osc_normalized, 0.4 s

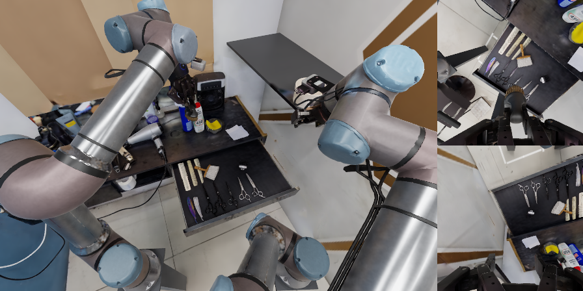R 333 -298 497, 49 -2 -87, 3 100 -1, 64. L 457 81 473, -26 -26 -93, 81 -58 -7, 21. Camera -88 -5 921, 62 -2 -78, -3 -100 0

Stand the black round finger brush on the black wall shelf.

[0.000, 0.000, 0.000, 0.000, 0.000, 0.000, -0.45, -0.134, -0.046, 0.090, -0.078, 0.002, -0.183, 1.00]
